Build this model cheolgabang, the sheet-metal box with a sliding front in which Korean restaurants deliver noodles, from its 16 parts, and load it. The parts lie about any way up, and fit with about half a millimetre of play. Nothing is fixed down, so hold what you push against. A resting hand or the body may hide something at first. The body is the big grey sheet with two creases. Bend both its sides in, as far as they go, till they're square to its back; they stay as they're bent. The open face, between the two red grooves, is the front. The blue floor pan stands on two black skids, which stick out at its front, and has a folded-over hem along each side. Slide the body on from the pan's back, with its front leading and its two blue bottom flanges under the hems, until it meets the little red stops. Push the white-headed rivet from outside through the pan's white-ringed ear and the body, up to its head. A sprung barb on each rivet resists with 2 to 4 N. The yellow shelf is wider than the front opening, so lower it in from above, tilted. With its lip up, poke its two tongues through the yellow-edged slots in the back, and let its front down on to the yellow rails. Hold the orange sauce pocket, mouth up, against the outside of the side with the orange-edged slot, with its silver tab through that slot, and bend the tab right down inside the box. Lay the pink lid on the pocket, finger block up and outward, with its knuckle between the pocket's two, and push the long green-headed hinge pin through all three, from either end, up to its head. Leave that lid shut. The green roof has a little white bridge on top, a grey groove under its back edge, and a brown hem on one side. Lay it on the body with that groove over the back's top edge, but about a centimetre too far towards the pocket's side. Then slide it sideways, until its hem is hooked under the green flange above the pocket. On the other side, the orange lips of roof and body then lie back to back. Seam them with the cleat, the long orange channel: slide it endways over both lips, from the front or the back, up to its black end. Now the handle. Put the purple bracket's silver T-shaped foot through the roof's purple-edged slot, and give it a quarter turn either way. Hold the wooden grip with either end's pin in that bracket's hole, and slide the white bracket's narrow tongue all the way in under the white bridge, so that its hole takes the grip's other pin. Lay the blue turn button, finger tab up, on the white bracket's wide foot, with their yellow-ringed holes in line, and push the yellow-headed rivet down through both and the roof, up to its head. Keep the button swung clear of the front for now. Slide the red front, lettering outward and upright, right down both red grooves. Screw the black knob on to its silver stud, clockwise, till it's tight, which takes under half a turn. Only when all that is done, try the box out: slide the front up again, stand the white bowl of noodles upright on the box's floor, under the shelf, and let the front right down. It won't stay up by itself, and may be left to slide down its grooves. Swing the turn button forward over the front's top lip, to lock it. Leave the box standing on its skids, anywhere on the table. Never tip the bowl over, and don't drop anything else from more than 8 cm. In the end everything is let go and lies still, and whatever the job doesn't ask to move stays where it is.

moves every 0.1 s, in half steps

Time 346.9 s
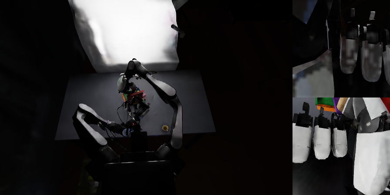C562 R476755399546571448586450509000 L482746384463517591593501537009

R507520500 L491490502
R507520500 L494494502
R507520500 L498496501
R507520500
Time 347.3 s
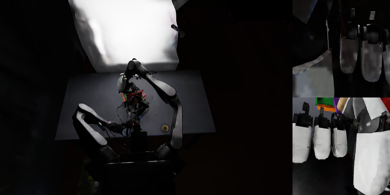C562 R476755399546571448586450509000 L482746384462516591592500538009

R507520500
R507520500
R507520500
R507520500 L500502497500502497494
R507520500 L502502493500502493494
R507520500 L502508493
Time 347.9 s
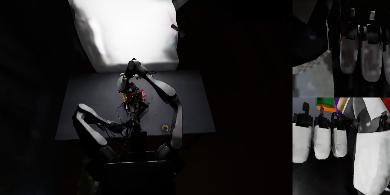C562 R476755399546571448586450509000 L482745384463516591593498538009

R507520500 L502514496
R507520500 L503514498
R507520500 L502514499
R507520500 L502516499
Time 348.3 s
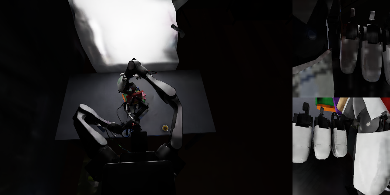C562 R476755399546571448586450509000 L481748384463517591593498538009

R507520500 L502512499
R507520500 L501506502
R507520500 L498504504
R507520500 L498504504
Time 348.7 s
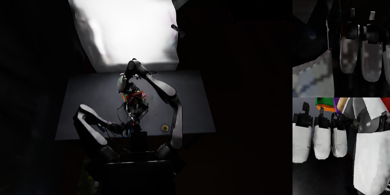C562 R476755399546571448586450509000 L481749384463517591593497538009

R507520500 L499502506
R507520500 L499506506494502499495
R507520500 L499508506488502497495
R507520500 L498508504488500497495
